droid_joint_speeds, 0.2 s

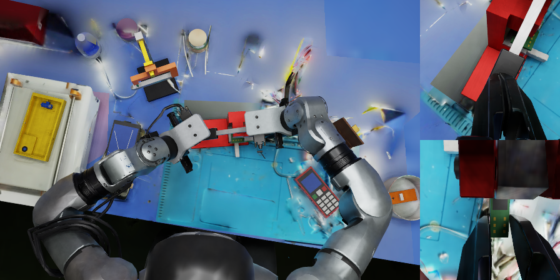R joints -69 -48 60 19 7 19 70, 301 -121 50, -5 30 -95, 99 12 -2, 16. L joints -52 54 -45 -22 -61 51 0, 280 25 86, 38 -60 -70, -85 -52 -1, 0. Camera 159 8 873, 14 0 -99, 4 -100 1

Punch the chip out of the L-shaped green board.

[0.00, 0.00, 0.00, 0.00, 0.00, 0.00, 0.00, 1.00, -0.19, 0.26, 0.29, -0.25, -0.50, 0.33, 0.09, 1.00]
